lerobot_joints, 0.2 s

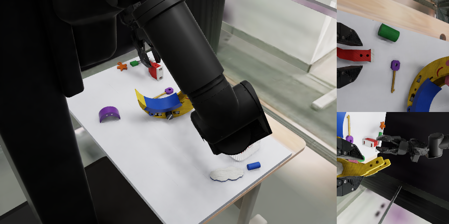R joints -14 -42 67 -74 -5 -41 -2, 346 -17 184, 46 87 -15, 85 -38 38, 34. L joints -72 50 -134 -70 44 -16 -25, 368 265 65, 6 -52 -85, -99 -11 0, 44. Camera -320 -720 898, 45 58 -68, 79 -61 0
{"right_j1.pos": -14.5, "right_j2.pos": -41.7, "right_j3.pos": 66.6, "right_j4.pos": -73.5, "right_j5.pos": -4.8, "right_j6.pos": -41.1, "right_j7.pos": -2.1, "right_grip.pos": 31, "left_j1.pos": -71.7, "left_j2.pos": 50.1, "left_j3.pos": -133.6, "left_j4.pos": -69.8, "left_j5.pos": 44.3, "left_j6.pos": -15.5, "left_j7.pos": -25.2, "left_grip.pos": 40}

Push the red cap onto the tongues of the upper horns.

{"right_j1.pos": -14.5, "right_j2.pos": -41.7, "right_j3.pos": 66.6, "right_j4.pos": -73.5, "right_j5.pos": -4.8, "right_j6.pos": -41.1, "right_j7.pos": -2.1, "right_grip.pos": 0, "left_j1.pos": -70.3, "left_j2.pos": 49.0, "left_j3.pos": -133.2, "left_j4.pos": -68.0, "left_j5.pos": 44.8, "left_j6.pos": -16.1, "left_j7.pos": -25.0, "left_grip.pos": 40}
